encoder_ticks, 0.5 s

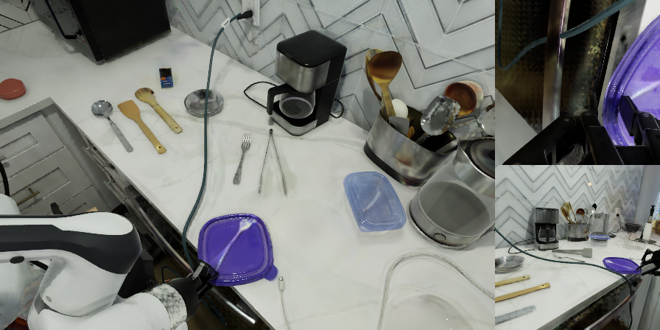R joints -9 -39 -50 -172 20 154 -4, 296 -203 8, 57 23 -79, 73 30 61, 27. Camera 237 -420 654, 38 51 -77, 80 -60 0
1950,1601,1475,90,2271,3795,2001,27

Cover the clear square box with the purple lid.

1946,1598,1480,89,2271,3794,2005,0
